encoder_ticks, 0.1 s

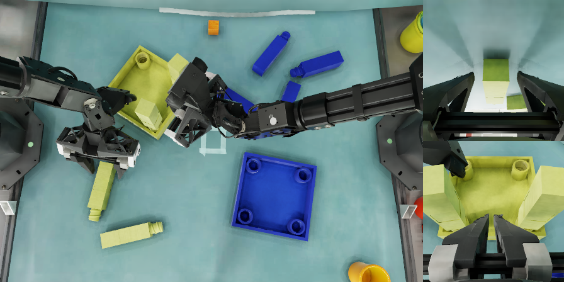R joints 1 28 17 82 -27 -61, 86 82 68, 44 69 -58, 85 -53 1, 5. L joints 10 7 50 -37 51 -43, -58 229 23, -49 9 -87, -17 -99 -1, 56. Camera -131 7 668, 21 -1 -98, 0 -100 1
2057,2366,2237,2980,1746,1356,5,2161,2122,2613,1632,2631,1560,56

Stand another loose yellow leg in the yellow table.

2057,2366,2237,2980,1746,1356,4,2160,2132,2619,1625,2618,1580,56
